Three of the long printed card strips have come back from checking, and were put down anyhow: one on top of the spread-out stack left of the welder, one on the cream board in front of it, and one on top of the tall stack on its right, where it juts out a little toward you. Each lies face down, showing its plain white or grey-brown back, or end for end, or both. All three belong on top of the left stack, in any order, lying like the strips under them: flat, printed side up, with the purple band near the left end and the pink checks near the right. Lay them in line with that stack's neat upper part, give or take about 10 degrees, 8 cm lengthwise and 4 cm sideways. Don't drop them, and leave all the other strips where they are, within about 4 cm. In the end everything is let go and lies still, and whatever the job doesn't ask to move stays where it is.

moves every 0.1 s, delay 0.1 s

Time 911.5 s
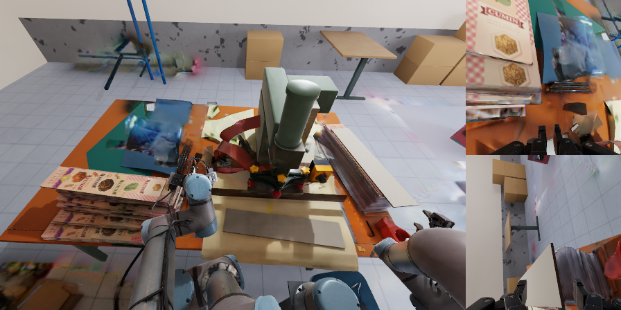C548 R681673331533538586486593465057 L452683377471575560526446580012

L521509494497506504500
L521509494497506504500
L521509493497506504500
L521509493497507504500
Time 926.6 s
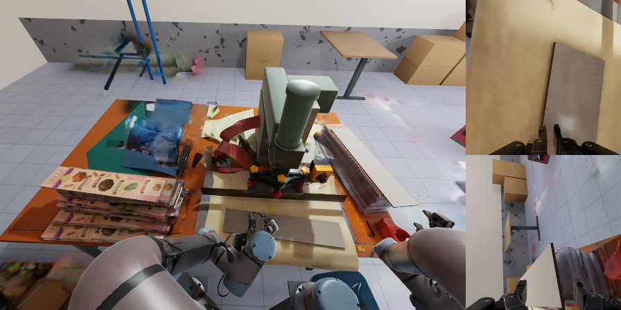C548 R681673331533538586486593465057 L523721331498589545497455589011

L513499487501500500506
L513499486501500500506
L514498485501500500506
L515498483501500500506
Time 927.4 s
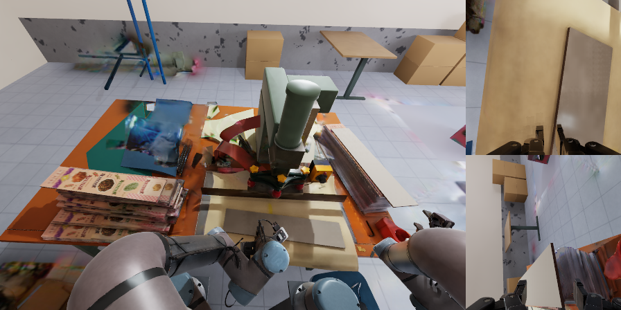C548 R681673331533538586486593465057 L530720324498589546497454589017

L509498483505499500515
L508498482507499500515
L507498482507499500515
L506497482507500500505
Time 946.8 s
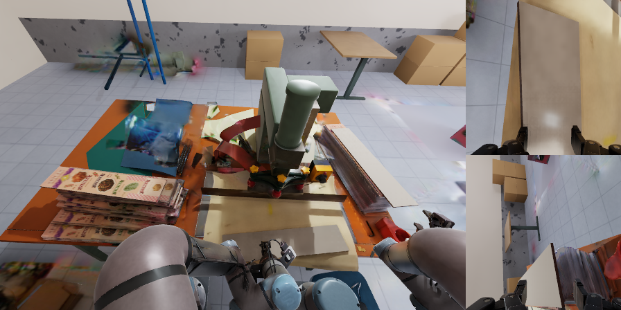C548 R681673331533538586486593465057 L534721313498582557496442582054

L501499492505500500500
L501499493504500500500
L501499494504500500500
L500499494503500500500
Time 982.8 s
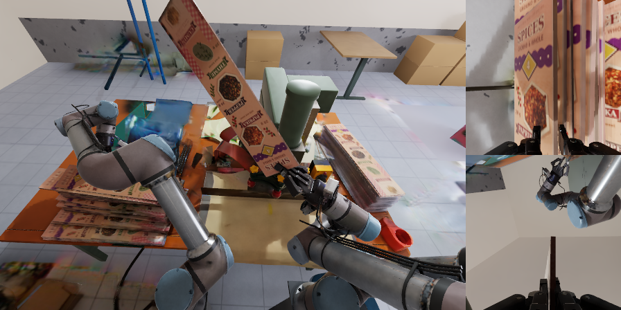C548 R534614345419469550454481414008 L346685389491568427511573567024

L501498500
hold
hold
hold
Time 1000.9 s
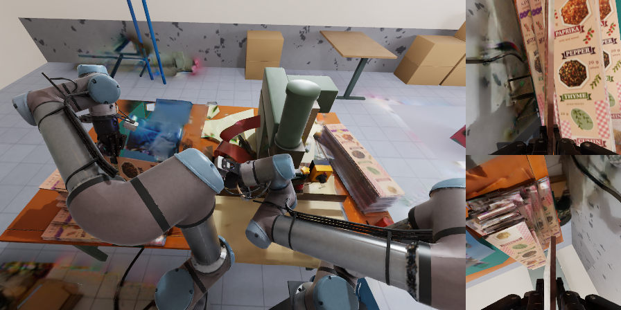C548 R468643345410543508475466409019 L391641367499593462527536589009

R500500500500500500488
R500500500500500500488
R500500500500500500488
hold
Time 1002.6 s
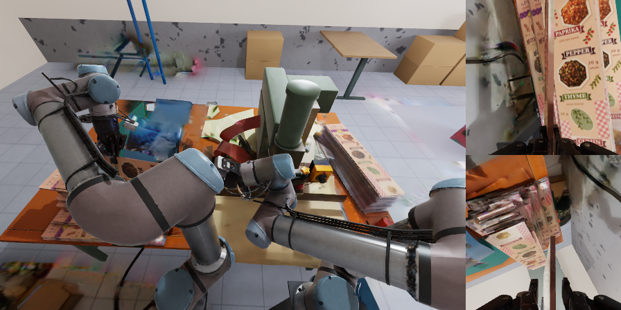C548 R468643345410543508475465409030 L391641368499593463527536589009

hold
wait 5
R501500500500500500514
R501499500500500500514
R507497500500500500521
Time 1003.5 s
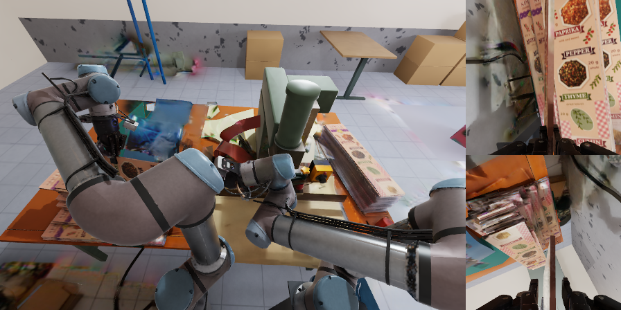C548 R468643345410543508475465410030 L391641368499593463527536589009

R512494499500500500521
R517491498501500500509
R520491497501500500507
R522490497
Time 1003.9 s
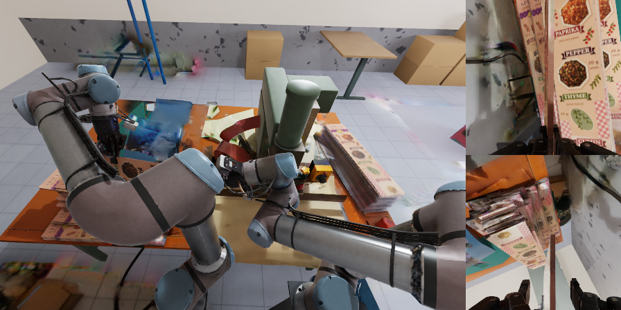C548 R470641345410543508475466409050 L391641367499593462527536589009

R522490497
R523490497
R523490497
R518492497
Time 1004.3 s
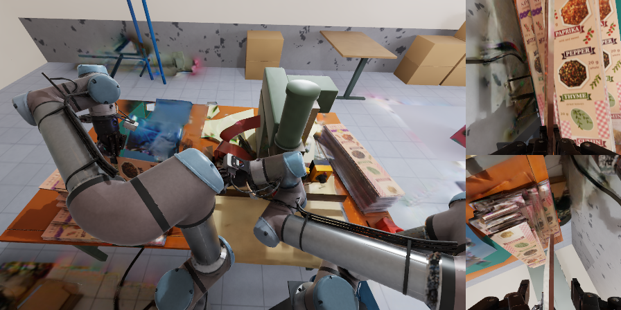C548 R476639344410543509475466409051 L391641367499593462527536589009

R515494498
R512495498
R508497499 L500500500500499501492
R505498499 L500500500500497501492
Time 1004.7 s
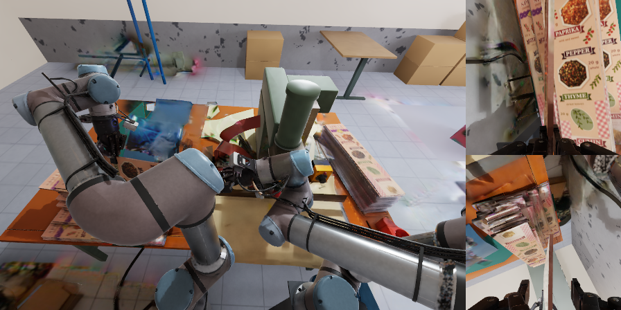C548 R479637344410543509475466409051 L391641367499593462527536589009

R503500499 L500500501500476510492
L501500501501456518492
L501500501501437525492
L500500501502425530492
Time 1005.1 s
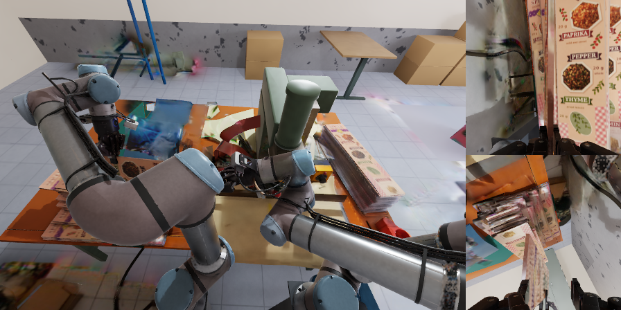C548 R480637344410543509475466409051 L391641367499593462509538592009

L500501501502419533492
L500501500502416534492
L500501500502415534492
L500500500502415534492
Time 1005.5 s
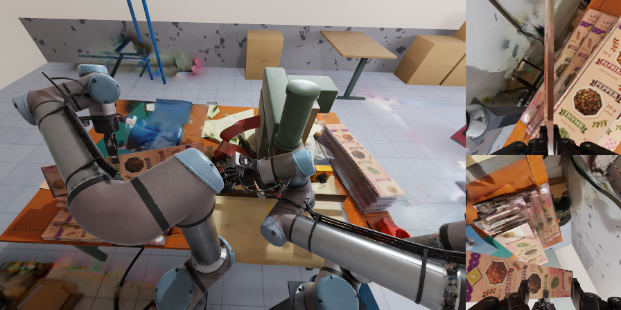C548 R481637344410543509475466409051 L391641367499593462445531578009

L500500500502415535492
L500500501502414535492
L500500501502412536492
L499501501502410536492
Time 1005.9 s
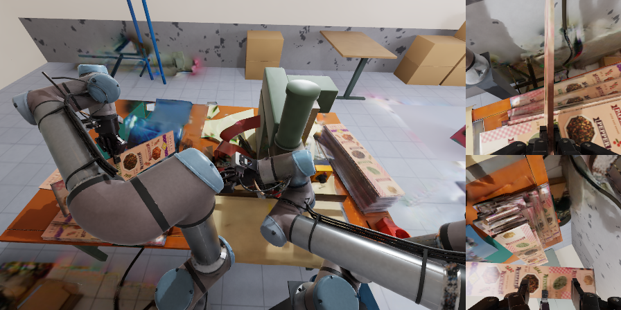C548 R481637344410543509475466409051 L391641367499593462404509526009

L500501501502408537492
L500501501502406538492
L500501501502404539492
L500501501503402540492
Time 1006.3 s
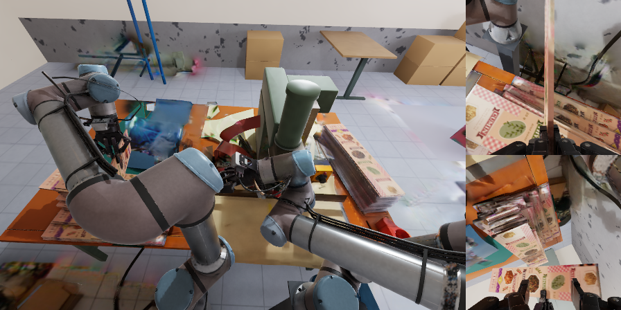C548 R481637344410543509475466409051 L391641367499593462409483462009

L498506500509417528492
L495511500516432518492
L493516499523450509492
L492518499528469502492
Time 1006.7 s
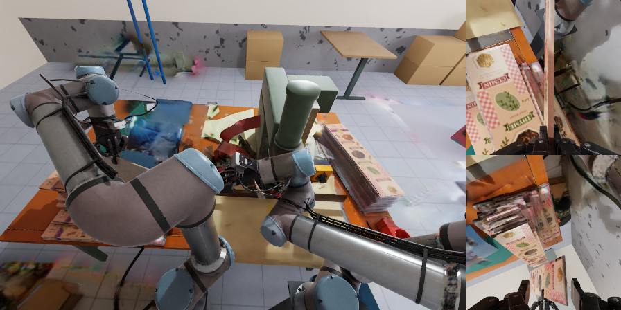C548 R481637344410543509475466409051 L390642367500594467455471415009

L491520500531482497492
L491520500532490495492
L491521500533494495492
L491520500533496495492
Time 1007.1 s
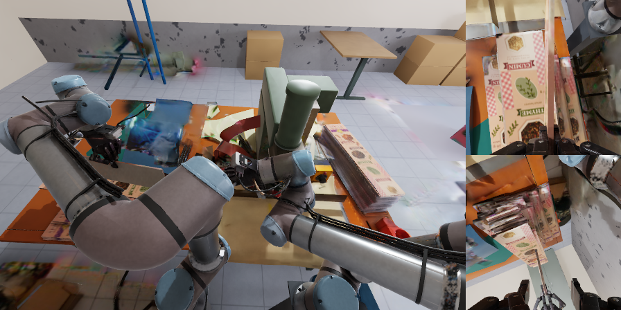C548 R481637344410543509475466409051 L389647367505599491474493404009

L491520500533496495492
L491520500533497495492
L490520500533497494492
L490520500533497494492
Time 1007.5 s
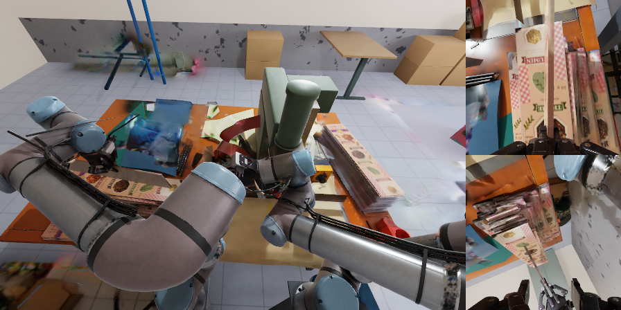C548 R481637344410543509475466409051 L386652367509598519478520405009

L492515500526497496492
L493514500525497496492
L493513500524497497492
L494511500521498497492
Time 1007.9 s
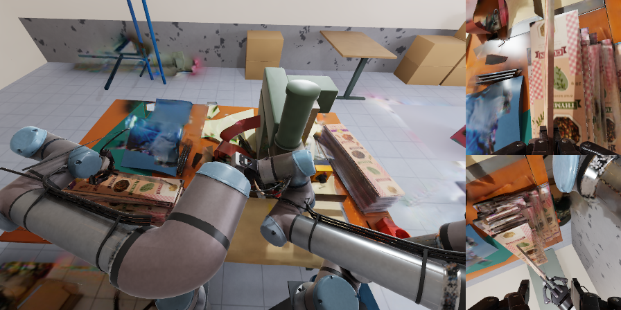C548 R481637344410543509475466409051 L384656367512590542482543412009

L494511499521498497492
L494511499520498497492
L494511499519498497492
L495509500516498497492
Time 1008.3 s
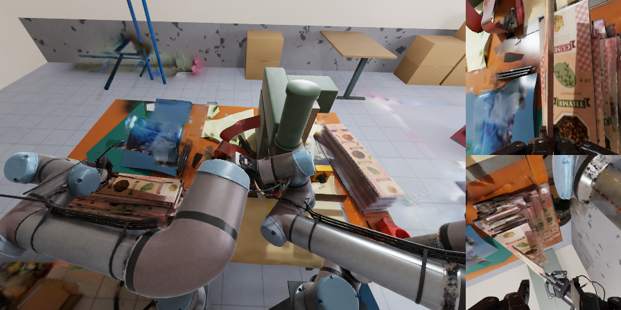C548 R481637344410543509475466409051 L383659367513581557485558420009

L495508500515498497492
L496507500514498498492
L496507500514499498492
L496507500514499498492
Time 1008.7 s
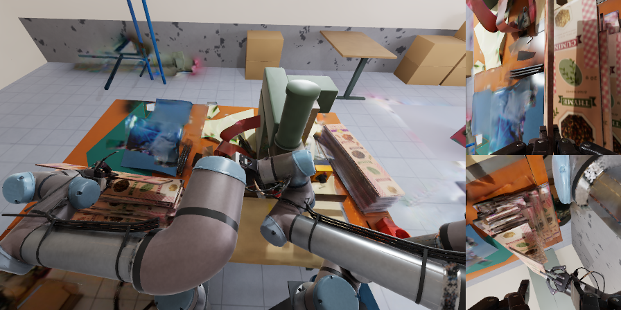C548 R481637344410543509475466409051 L382662366513573567487569428009

L496507500513499498492
L497505500510499499492
L497505499509499498492
L498505499508499498492
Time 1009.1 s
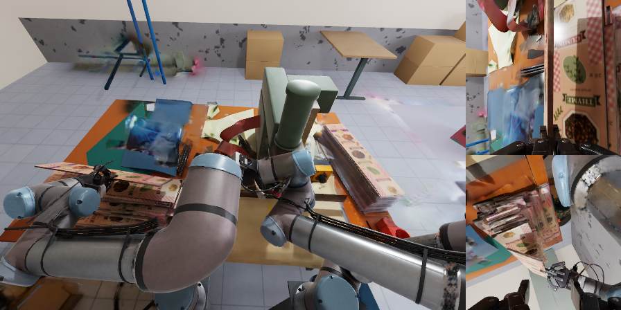C548 R481637344410543509475466409051 L381663366514565575489576436009

L498505499508499498492
L498505500508499499492
L498504500507499499492
L498504500507499499492
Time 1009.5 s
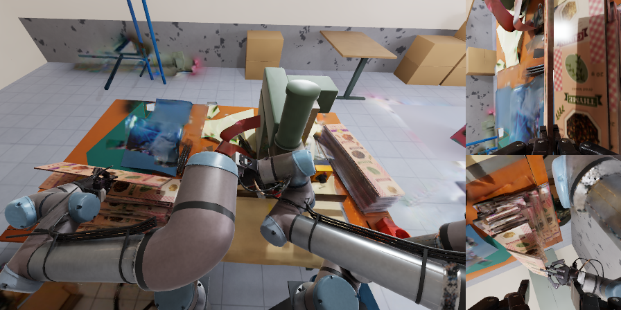C548 R481637344410543509475466409051 L381664366514560579490580441009

L498504500506499499492
L498504500506500499492
L498504500506500499492
L498504500506500499492
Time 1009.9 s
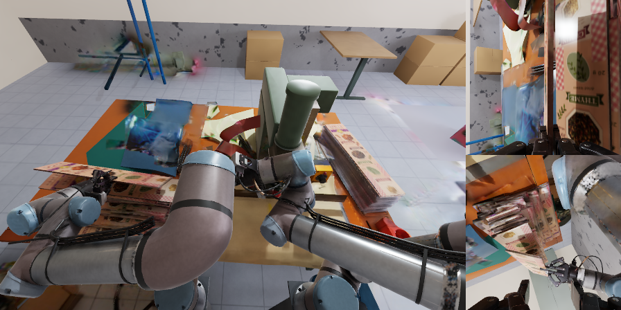C548 R481637344410543509475466409051 L380665366513556582491583445009

L498504500506499499492
L498504500506499498492
L498503500506499498492
L498503500506499498492
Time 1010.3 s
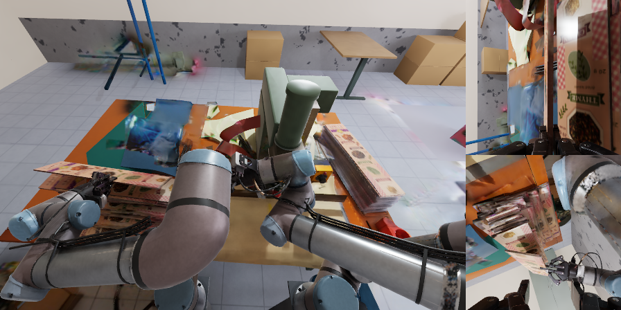C548 R481637344410543509475466409051 L380666366514552585492586449009

L498503500505500499492
L499503500504500499492
L499502500
hold
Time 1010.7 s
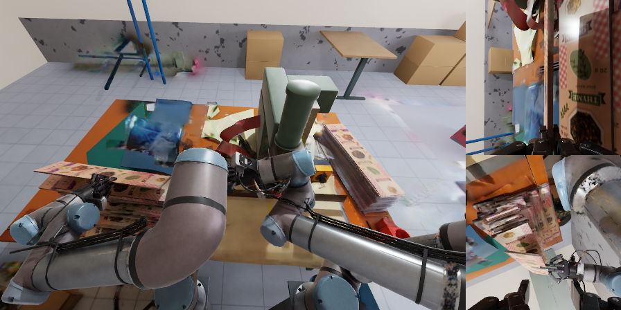C548 R481637344410543509475466409051 L379667366514548587493588453009

hold
hold
hold
hold
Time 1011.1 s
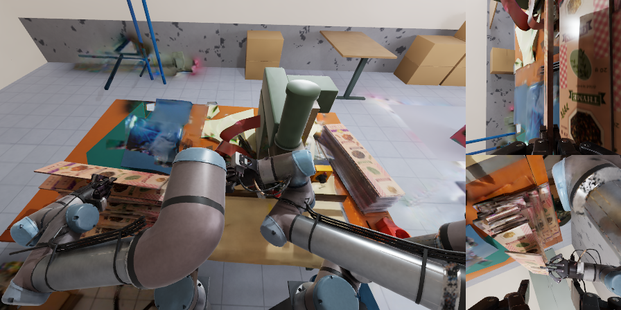C548 R481637344410543509475466409051 L379667366514547587493588453009

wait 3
L500506501
L501511503499499501492
L501517504
L501520505499498501492
L501520503496499502492
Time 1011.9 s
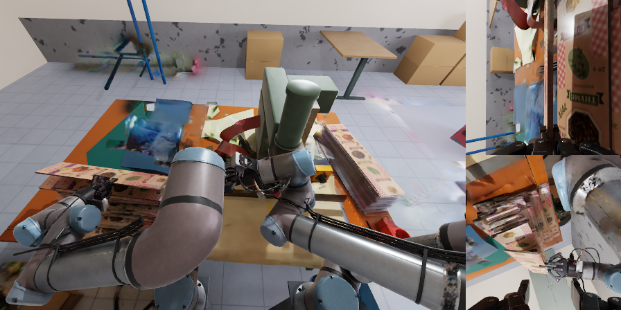C548 R481637344410543509475466409051 L379669366513547587493588453009

L500520501494499502492
L500519499491500502492
L500518498490500502492
L500518497489500502492
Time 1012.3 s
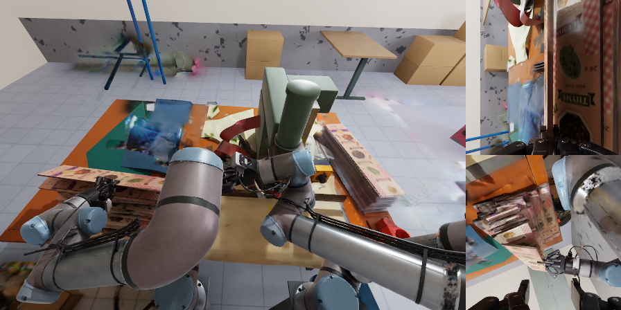C548 R481637344410543509475466409051 L379674367512551585492586450009

L500517496488500502492
L500518496488500502492
L499519495487500502492
L499519495487500502490
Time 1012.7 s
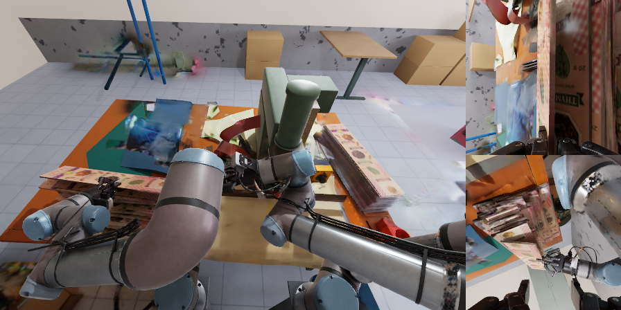C548 R481637344410543509475466409051 L379677366511559580491581442011

L499519495487500503488
L500515496490500502508
L500511497493500502506
L500507498496500501510
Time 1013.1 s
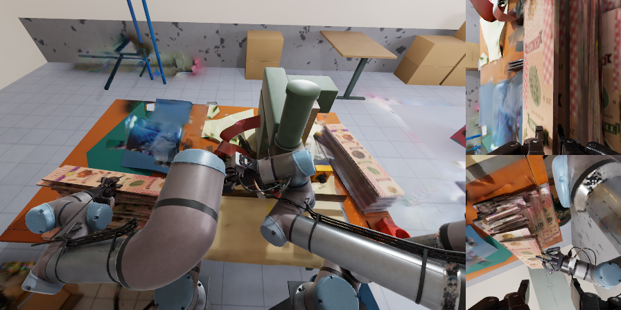C548 R481637344410543509475466409051 L379681365510566574490575435018

L500504498498500500509
L500503498498500500509
L500501500499500500506
hold
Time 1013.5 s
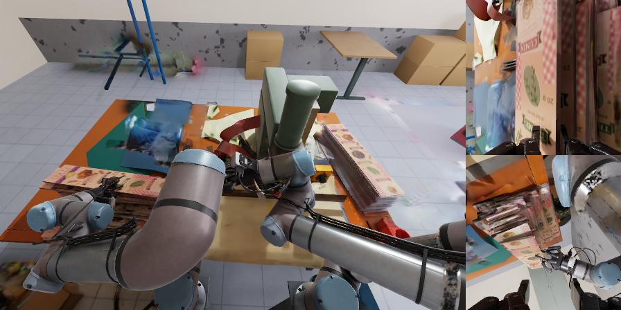C548 R481637344410543509475466409051 L379683365510568573490573433026

hold
hold
hold
hold
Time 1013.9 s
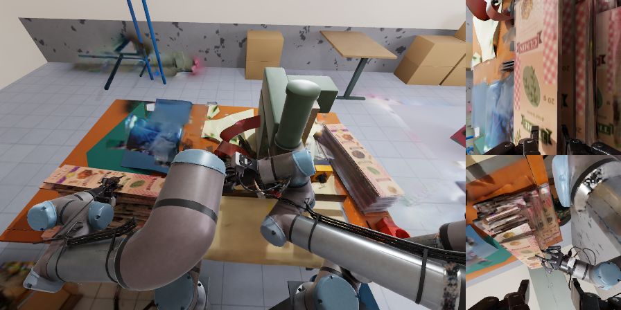C548 R481637344410543509475466409051 L379683365510569572490573432028

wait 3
L500500499
hold
L499499493
L498499487
L497499482
L496498478
L496499477
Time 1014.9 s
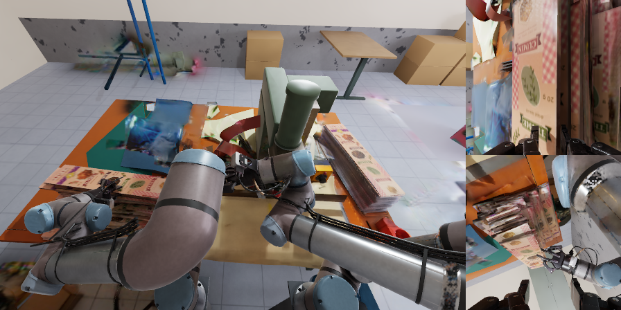C548 R481637344410543509475466409051 L379683362510568572490573432028

L496499477
L497499480
L497494482500500500513
L497490483500500500513
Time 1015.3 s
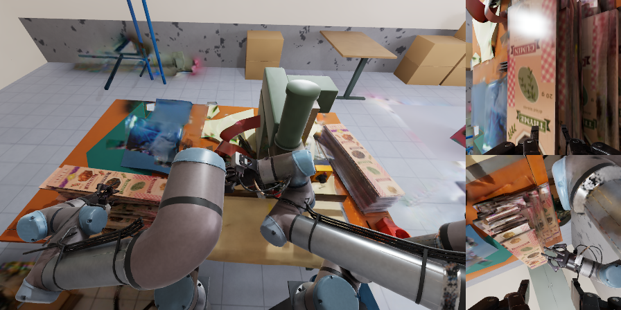C548 R481637344410543509475466409051 L378682357510568572490573432028

L497486483500500500513
L498487486500500500513
L498485486500500500516
L498484487500500500512
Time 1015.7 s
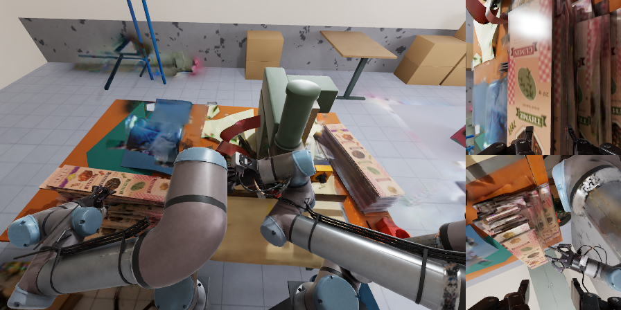C548 R481637344410543509475466409051 L377680353510568573490573433041

L498482486500500501512
L498481487500500501512
L498486490
L499490493
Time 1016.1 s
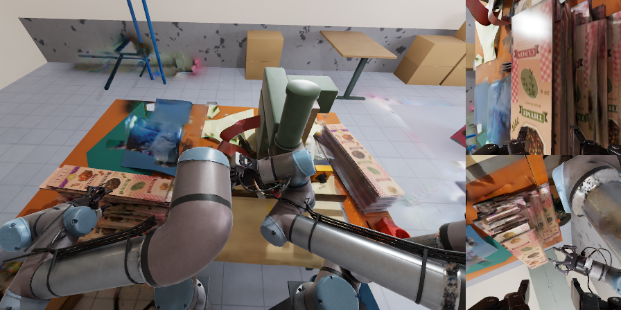C548 R481637344410543509475466409051 L377676350510568573490573433053

L499494496
L500497498
L500498499
hold
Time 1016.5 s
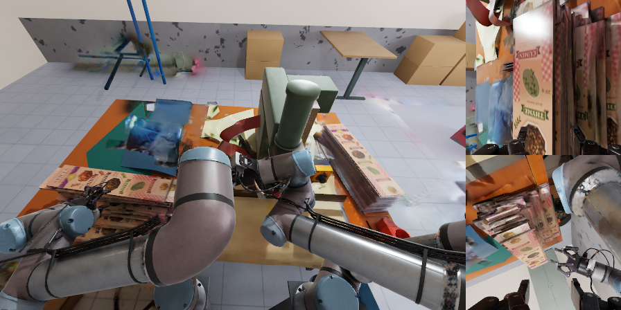C548 R481637344410543509475466409051 L376674349510568573490573433053

hold
hold
hold
hold
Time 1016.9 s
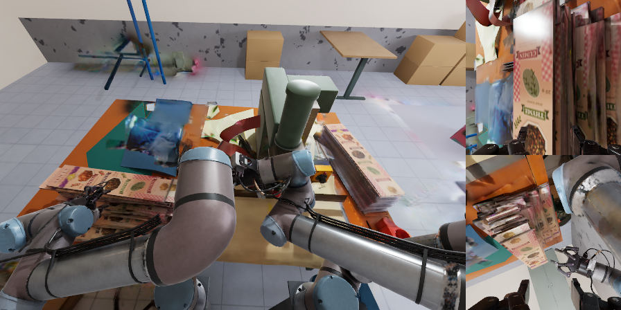C548 R481637344410543509475466409051 L377674349509568573489573433053

hold
hold
hold
hold
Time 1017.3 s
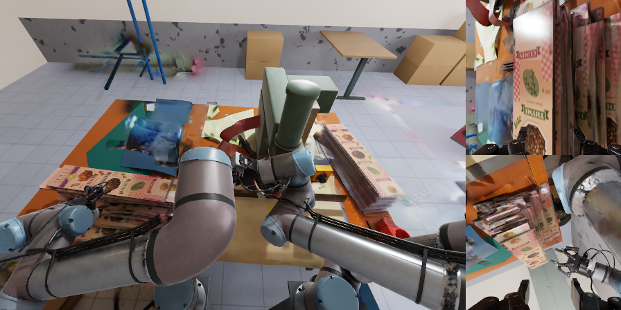C548 R481637344410543509475466409051 L377674349509568573489573433053

hold
hold
hold
hold
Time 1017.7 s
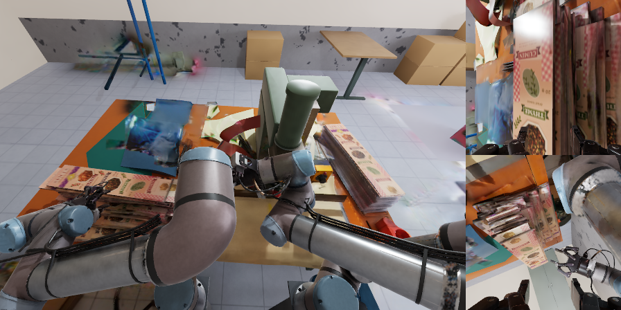C548 R481637344410543509475466409051 L377674349509568573489573433053

done
